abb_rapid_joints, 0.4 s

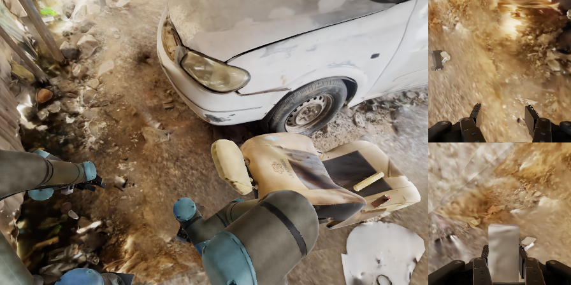R joints 130 -65 130 -161 -97 59, 292 54 141, 15 -1 -99, 30 95 4, 37. L joints 113 -61 119 -145 -114 15, 443 548 152, 11 -40 -91, -15 90 -41, 58. Camera -51 -57 1171, 63 4 -78, 7 -100 0
T_ROB_R: MoveAbsJ [130.4,-65.3,129.8,-161.1,-96.6,58.6], vmax, fine, tool0;
T_ROB_R: g_MoveTo 36.7;
T_ROB_L: MoveAbsJ [113.5,-61.0,119.4,-144.9,-114.4,15.1], vmax, fine, tool0;
T_ROB_L: g_MoveTo 58.1;

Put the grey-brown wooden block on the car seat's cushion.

T_ROB_R: MoveAbsJ [127.5,-85.7,135.2,-145.1,-96.8,63.1], vmax, fine, tool0;
T_ROB_R: g_MoveTo 0.5;
T_ROB_L: g_MoveTo 57.6;
